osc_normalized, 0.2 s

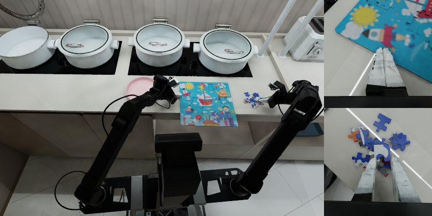R 416 -546 36, 54 42 -73, 61 -79 0, 25. L 490 -101 14, 36 -79 -50, -91 -41 -1, 0. Camera -113 44 809, 54 -4 -84, -6 -100 0

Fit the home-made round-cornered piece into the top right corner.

[0.120, 0.150, 0.018, -0.005, 0.002, -0.234, 0.63, 0.000, 0.000, 0.000, 0.000, 0.000, 0.000, 1.00]
